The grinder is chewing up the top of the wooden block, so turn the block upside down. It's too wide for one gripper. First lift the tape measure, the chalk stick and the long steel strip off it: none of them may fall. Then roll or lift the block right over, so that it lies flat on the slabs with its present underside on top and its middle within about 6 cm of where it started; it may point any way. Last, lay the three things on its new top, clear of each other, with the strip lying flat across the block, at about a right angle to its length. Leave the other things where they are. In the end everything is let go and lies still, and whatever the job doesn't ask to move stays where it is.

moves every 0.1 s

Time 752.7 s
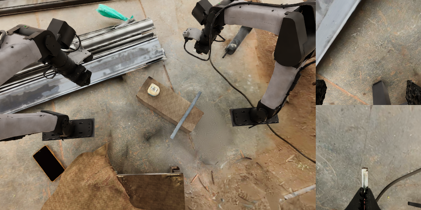C576 R559672356496600501537501593004 L431656315498600497588500452083

R491492461498496497497
R490491465499496498497
R486488465501496499497
R481486459502494500497
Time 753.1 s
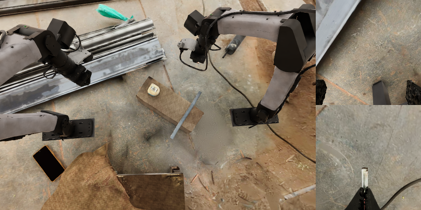C576 R555674345499600497532503595004 L431656315498600497588500452083

R485486467502495500497
R485486469502496501497
R484487469503497501497
R482488463503495501497
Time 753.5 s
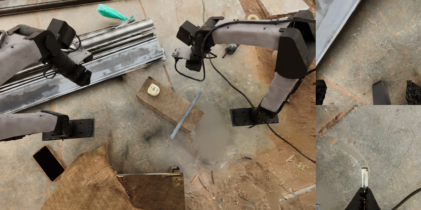C576 R549673334500600497526503596004 L431656315498600497588500452083

R484488469503495501497
R483488470503496502497
R483488470503496502497
R480488465503495502497
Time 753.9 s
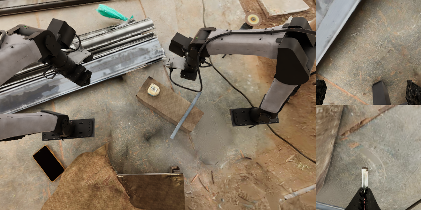C576 R543673324500600497520503598004 L431656315498600497588500452083

R483488470503496502497
R483488471503496502497
R482488471503496502497
R478488466503495502497
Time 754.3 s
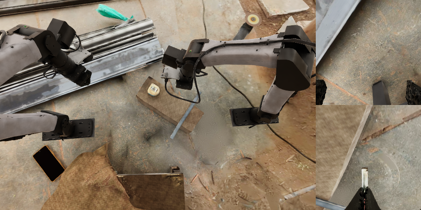C576 R538673313501600497514503599004 L431656315498600497588500452083

R480488472503496502497
R479489473503496502497
R481493475502497501497
R482496473502496500497
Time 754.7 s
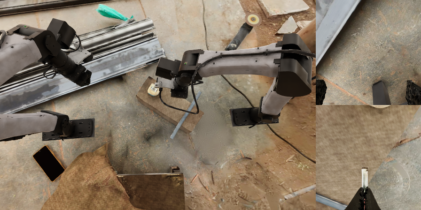C576 R531671304497600498509502600004 L431656315498600497588500452083

R484499473502496499497
R490505481502497498497
R494508489
R496509495
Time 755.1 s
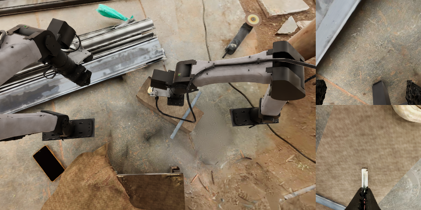C576 R529674298500600498505502600004 L431656315498600497588500452083

R495508496
R493507496
R493507496502498502497
R493508496502498502497
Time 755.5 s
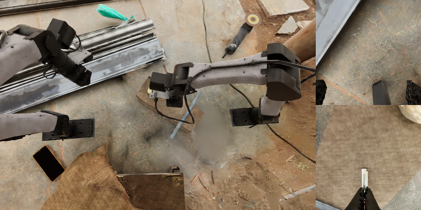C576 R528676297500600498506502600004 L431656315498600497588500452083

R494509496502498501497
R496509496
R498508496
R498504497
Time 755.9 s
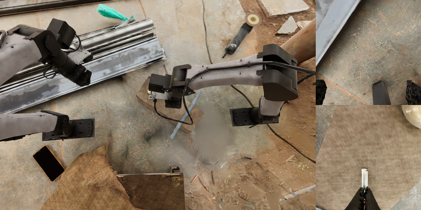C576 R527678296499600498505502600004 L431656315498600497588500452083

R498502498
R499502498
R499502498
R499502498
R499502498
R499502498
R500502498
R501502499
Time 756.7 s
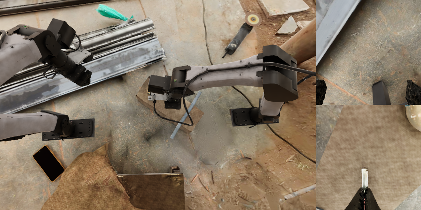C576 R526678295498600498504502600004 L431656315498600497588500452083

R502502501
R502502502
R502502502
R502502502
R502502502
R502502502
R502502501
R502501501
R502501502
R501500502
R501500502
R501500502
R501500502
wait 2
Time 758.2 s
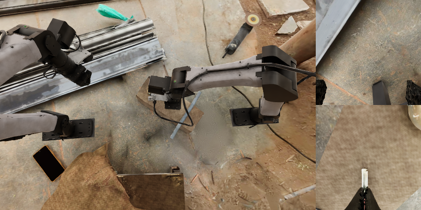C576 R526678295499600498504502600004 L431656315498600497588500452083

hold
hold
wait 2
R501503500
R501506500
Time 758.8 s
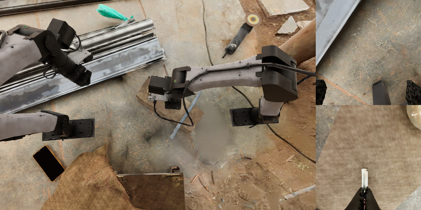C576 R527679296499600499504501600004 L431656315498600497588500452083

R500506500
R499508500
R498508500
R498507500
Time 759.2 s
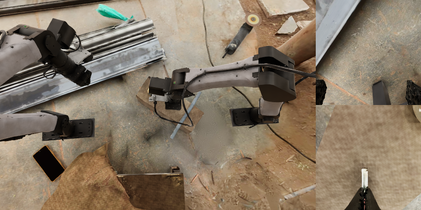C576 R527681295500600499504501600004 L431656315498600497588500452083

R497507500
R497508500
R497507500
R498508500
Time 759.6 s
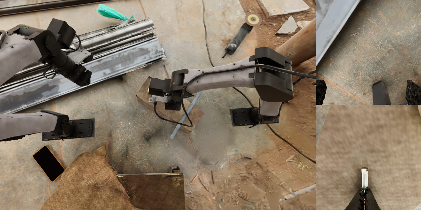C576 R527683296500600499504501600004 L431656315498600497588500452083

R498508500
R498509500
R500500500
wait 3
R499496500500500501540
R499492500500500501540
R499492501501500500534
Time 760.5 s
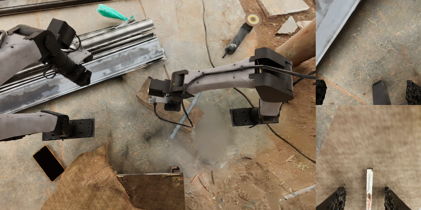C576 R527683295500600498503502600044 L431656315498600497588500452083

R499493503501500500510
R499485503501500500505
R499477503
R506456506
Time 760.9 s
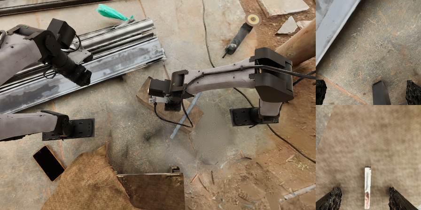C576 R528683295501600499503501600051 L431656315498600497588500452083

R511436509
R521436515
R529444521500500503500
R540461523
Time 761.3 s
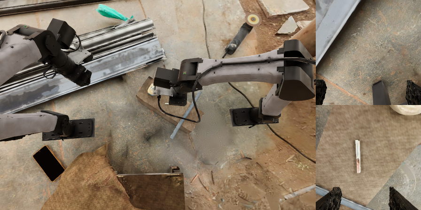C576 R532669299497600500506501600051 L431656315498600497588500452083

R538478515
R539484513499497497500
R537483515500496499500
R543480518500497501500
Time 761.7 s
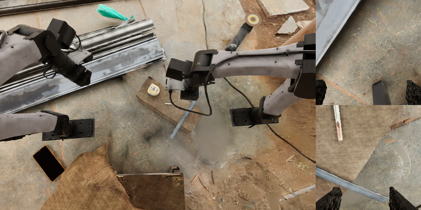C576 R544667304501600499506501600051 L431656315498600497588500452083

R531479516500497502500
R530480516500497502500
R533482515500496501500
R540483516500496500500
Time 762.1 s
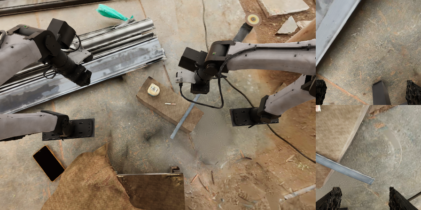C576 R552665310500600499507501600051 L431656315498600497588500452083

R533482514500496501500
R529483511500496501500
R526485507500495500500
R526487506499496500500
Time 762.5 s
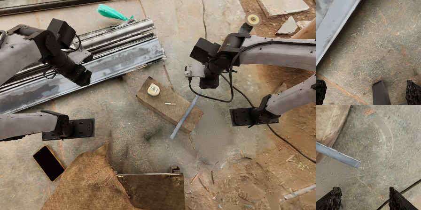C576 R561663315499600499507501600051 L431656315498600497588500452083

R524487506499496500500
R521487504499496500500
R518487501499496500500
R516488500499497500500
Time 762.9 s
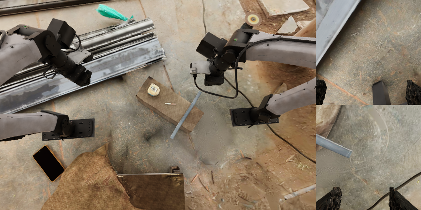C576 R566662318499600499506501600051 L431656315498600497588500452083

R516488499
R516489499
R515488499
R513489498
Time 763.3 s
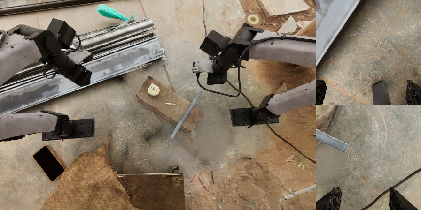C576 R568662320499600499506501600051 L431656315498600497588500452083

R510489497
R509490496
R508490496
R508490496
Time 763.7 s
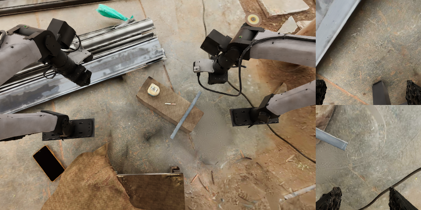C576 R569661320499600499505501600051 L431656315498600497588500452083

R508490496
R508490496
R506491496
R504495496
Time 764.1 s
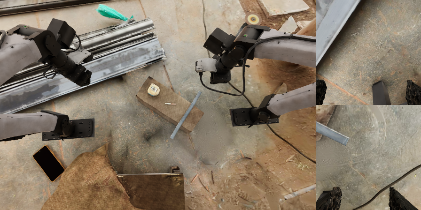C576 R570659319499600499504501600051 L431656315498600497588500452083

R502498497
hold
hold
hold
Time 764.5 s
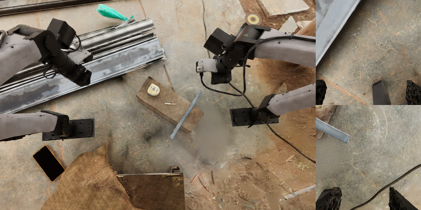C576 R571659319499600499504501600051 L431656315498600497588500452083

hold
hold
hold
hold
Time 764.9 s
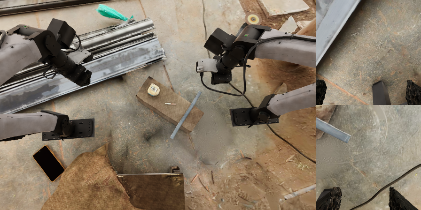C576 R571659319499600499504501600051 L431656315498600497588500452083

hold
hold
hold
hold
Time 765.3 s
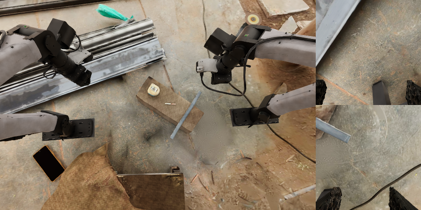C576 R571659319499600499504501600051 L431656315498600497588500452083

hold
hold
hold
hold
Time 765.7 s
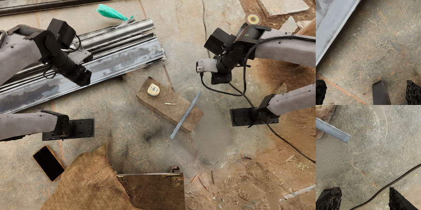C576 R571659319499600499504501600051 L431656315498600497588500452083

done
